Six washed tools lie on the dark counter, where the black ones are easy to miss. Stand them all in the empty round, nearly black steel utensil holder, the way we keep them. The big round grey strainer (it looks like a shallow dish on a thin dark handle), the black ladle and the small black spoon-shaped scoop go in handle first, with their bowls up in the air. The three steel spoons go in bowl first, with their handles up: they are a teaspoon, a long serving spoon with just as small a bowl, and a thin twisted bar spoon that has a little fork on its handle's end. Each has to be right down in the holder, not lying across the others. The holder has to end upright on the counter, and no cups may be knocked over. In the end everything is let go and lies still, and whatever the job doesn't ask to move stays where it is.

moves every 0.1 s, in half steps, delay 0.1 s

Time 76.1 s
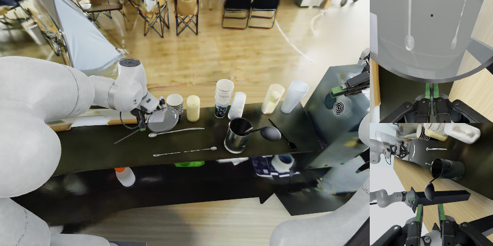C552 R639625378412548499546585526028e622581295 L453676377493600497529499404007e430551279

L582446483497508484494
L590444484498508482494
L576452482497506484494
L578450483497506484494
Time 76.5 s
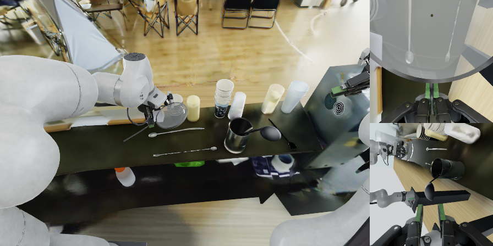C552 R639625378412548499546585526028e622581295 L464670378500600499527499404007e432551277

L582450483498506482494
L592446484498508482494
L578452483495508484494
L580452483495508484494
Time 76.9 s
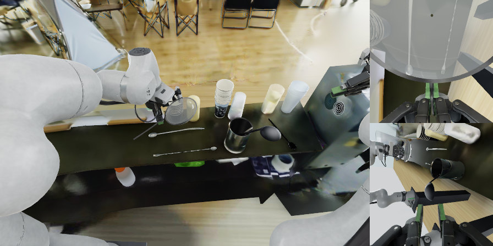C552 R639625378412548499546585526028e622581295 L475665378507600501527499404007e433550276

L584452485497506484494
L592448486498506482494
L580456485497506484494
L582456485497506484494
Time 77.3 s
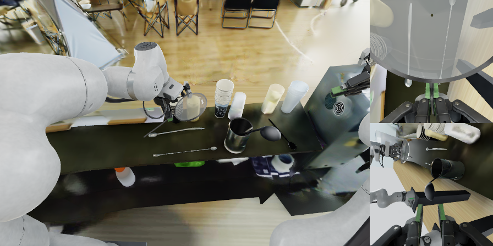C552 R639625378412548499546585526028e622581295 L486660378513599502525498403007e434550275

L585456487497506484494
L595452488498506482494
L581460489497504484494
L585462491495504484494
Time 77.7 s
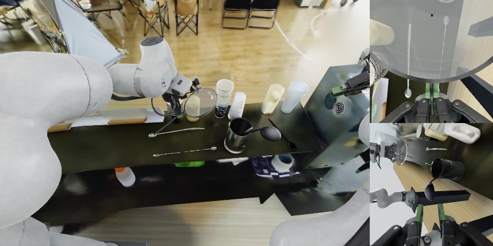C552 R639625378412548499546585526028e622581295 L497655378519598503523499403007e435550275

L589464494496504482494
L601462497496502480494
L587468495497502484494
L591466496497502484494
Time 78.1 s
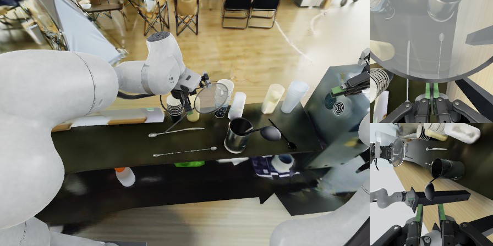C552 R639625378412548499546585526028e622581295 L507651378525597503522498403007e436551276

L595464498498502482494
L604462501500502480494
L588468502500500482494
L592468504500500480494
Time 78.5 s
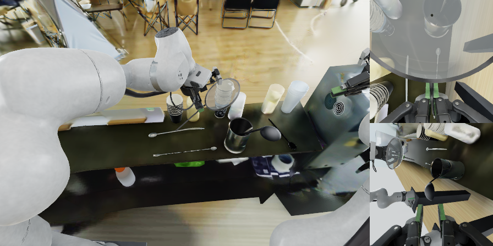C552 R639625378412548499546585526028e622581295 L520646378532595504520497402007e438552278

L596468504500500480494
L606464505500500478494
L592468504500500480494
L594468502500502480494
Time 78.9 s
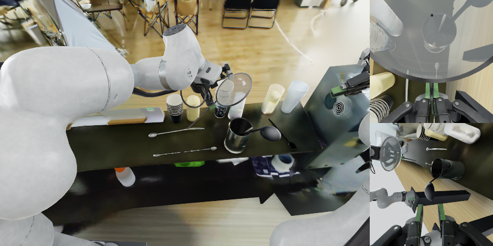C552 R639625378412548499546585526028e622581295 L532642379539592505520497402007e440553281

L598468504500502478494
L606466505502502476494
L592470504502500480494
L594472504502500478494
